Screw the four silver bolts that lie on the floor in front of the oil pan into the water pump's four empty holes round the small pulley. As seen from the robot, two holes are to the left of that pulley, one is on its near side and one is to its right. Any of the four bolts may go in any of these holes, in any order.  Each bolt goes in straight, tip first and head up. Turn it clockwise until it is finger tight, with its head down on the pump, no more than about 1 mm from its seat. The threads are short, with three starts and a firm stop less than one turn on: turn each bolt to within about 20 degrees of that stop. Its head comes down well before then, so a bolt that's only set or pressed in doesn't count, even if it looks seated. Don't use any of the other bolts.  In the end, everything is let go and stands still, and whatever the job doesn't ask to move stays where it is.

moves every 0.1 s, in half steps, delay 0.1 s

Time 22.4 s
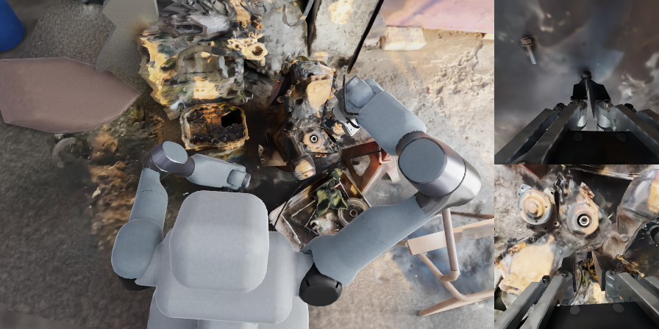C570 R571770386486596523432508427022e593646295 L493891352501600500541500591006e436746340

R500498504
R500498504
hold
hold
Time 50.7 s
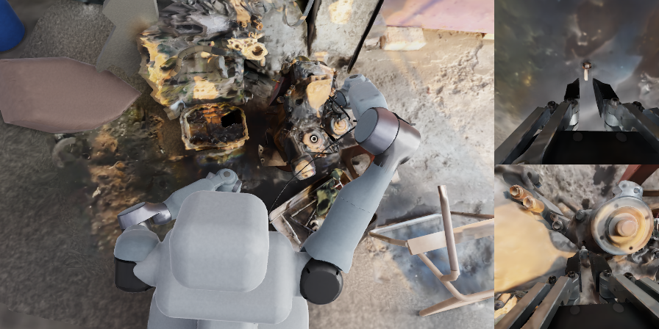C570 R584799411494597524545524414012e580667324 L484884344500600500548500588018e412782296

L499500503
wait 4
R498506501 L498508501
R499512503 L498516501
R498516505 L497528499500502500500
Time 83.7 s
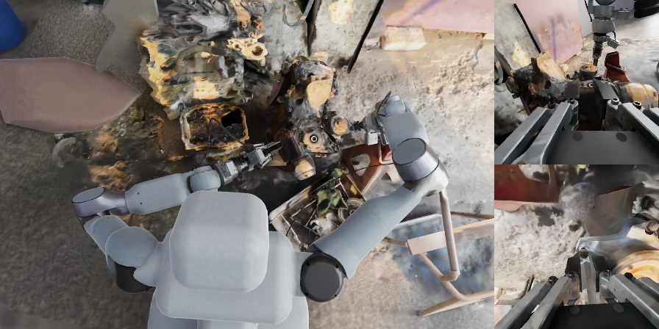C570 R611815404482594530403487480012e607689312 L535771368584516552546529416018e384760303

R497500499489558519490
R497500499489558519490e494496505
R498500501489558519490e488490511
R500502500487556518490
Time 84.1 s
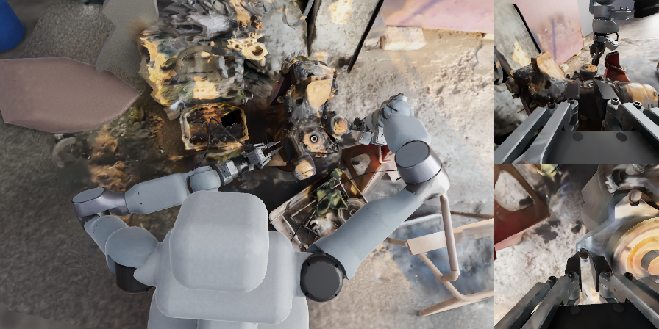C570 R611815404482593531407474525012e608690311 L535771368584516552546529416018e384760303

R498500501487556518490
R498500501489558519490
R498500501489558519490
R498500501489558519490e498498501
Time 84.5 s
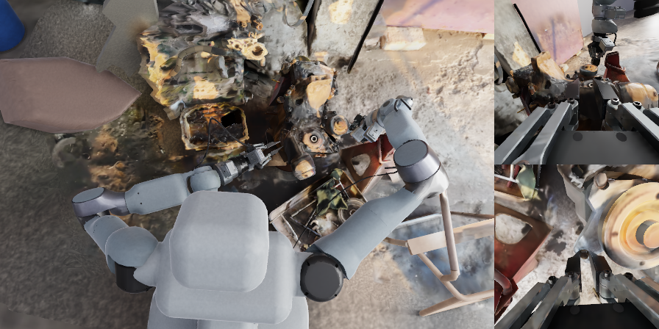C570 R610815404482594530427467559012e608690312 L535771368584516552546529416018e384760303

R498500501489558519490
R500500500494532510490
R500498500499508503490
hold
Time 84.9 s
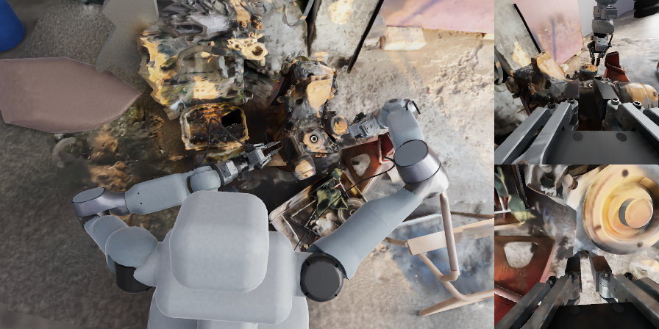C570 R610815404482594530452465580012e608690312 L535771368584516552546529416018e384760303

hold
R500500500500500500514
hold
hold
R501500497500500500494
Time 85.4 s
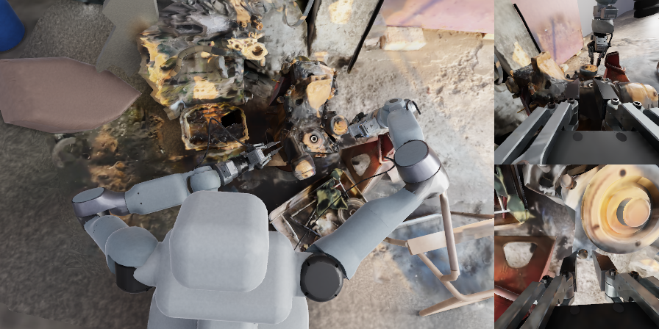C570 R610815405482593531452464580023e608690311 L535771368584516552546529416018e384760303

R504492494500500500491
R504484494500500500493
R508462489
R511446483
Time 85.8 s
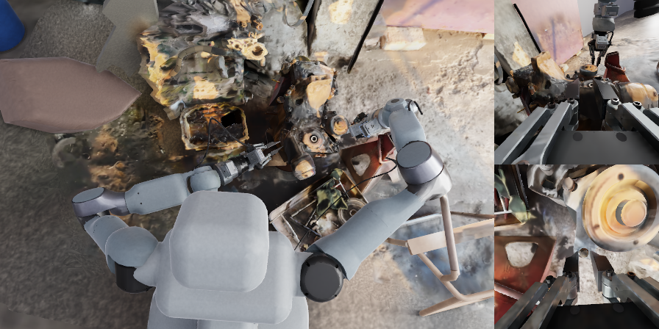C570 R611813403481593530452464580016e609688309 L535771368584516552546529416018e384760303

R512422489501502493505e522458455
R508410494501504488505e517450453
R489418522503502489500
R481438537503502492500
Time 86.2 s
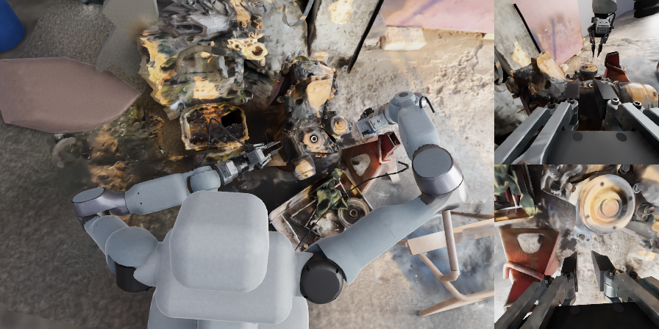C570 R614798401488594531452467581020e612681303 L535771368584516552546529416018e384760303

R484464531
R492476524
R500490513
R499496507
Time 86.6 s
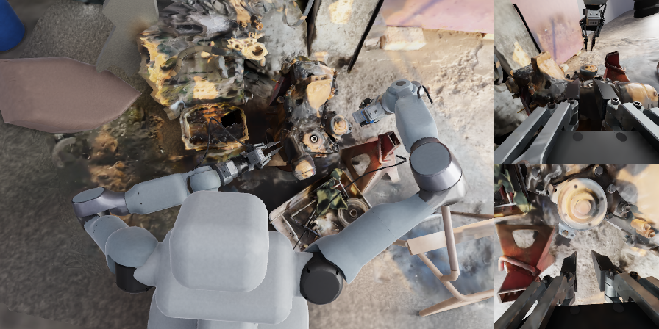C570 R611791407491594531452468582020e609677304 L535771368584516552546529416018e384760303

hold
hold
hold
hold
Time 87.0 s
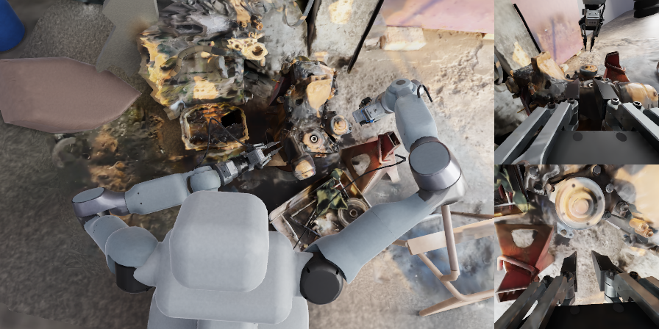C570 R611791407491594531452468582020e609677304 L535771368584516552546529416018e384760303

hold
hold
hold
hold
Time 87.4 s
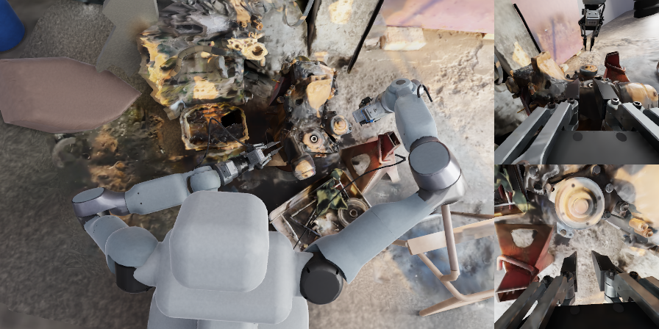C570 R611791407491594531452468582020e609677304 L535771368584516552546529416018e384760303

hold
hold
hold
hold
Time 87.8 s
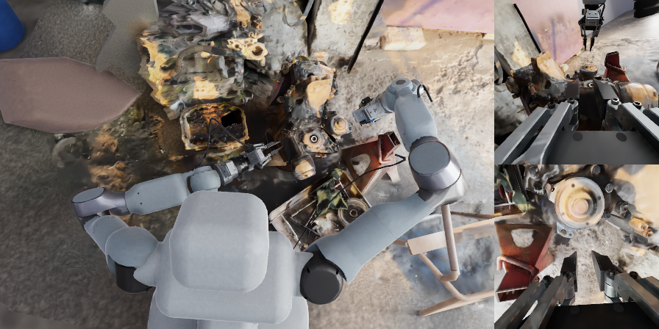C570 R611791407491594531452468582020e609677304 L535771368584516552546529416018e384760303

done
